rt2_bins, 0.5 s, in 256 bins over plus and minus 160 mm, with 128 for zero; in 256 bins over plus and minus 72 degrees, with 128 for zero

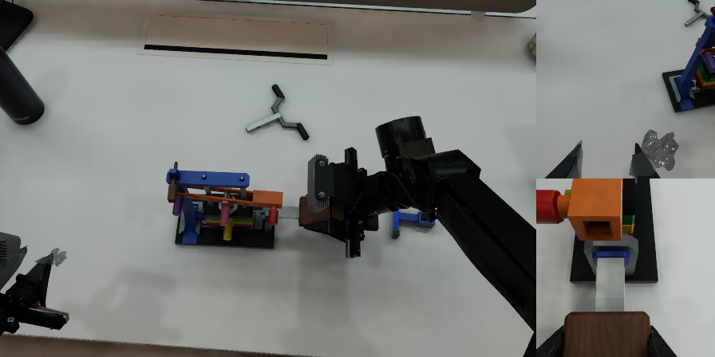R 420 -58 70, 2 73 -68, 100 -1 1, 50. L 287 286 209, 80 -14 -58, -18 -98 0, 32. Camera 149 0 765, 42 2 -91, 5 -100 0

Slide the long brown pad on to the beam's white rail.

0 128 145 129 128 128 128 235 128 128 128 128 128 128 162
